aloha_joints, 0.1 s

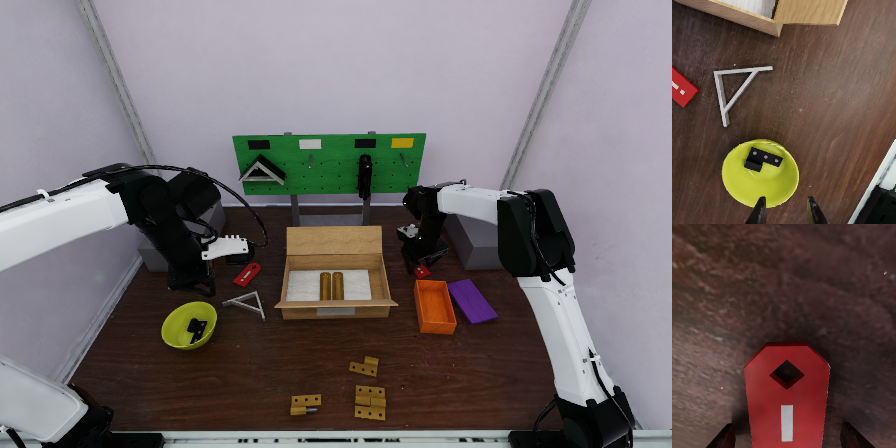R joints 21 138 114 -63 -1 -5, 442 -236 13, 2 2 -100, 43 -90 -1, 62. L joints -31 83 77 -75 6 39, 228 243 188, 8 -17 -98, -95 -32 -2, 24. Camera -162 2 664, 77 0 -63, 0 -100 0
[-0.543, 1.452, 1.342, -1.302, 0.102, 0.686, 0.26, 0.360, 2.415, 1.982, -1.103, -0.015, -0.092, 0.66]

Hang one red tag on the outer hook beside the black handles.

[-0.543, 1.452, 1.342, -1.302, 0.102, 0.686, 0.26, 0.360, 2.415, 1.982, -1.103, -0.015, -0.092, 0.62]
